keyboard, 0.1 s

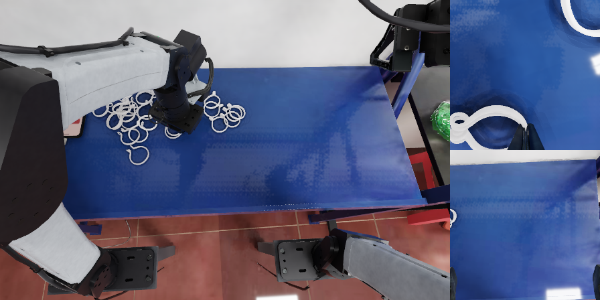R 265 252 232, -2 89 45, 100 1 2, 98. L -88 536 253, 0 100 -1, 89 0 -46, 3. Camera 556, 3 94 35, 100 -3 0

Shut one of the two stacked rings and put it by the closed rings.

L> d9 r7 s4 x3
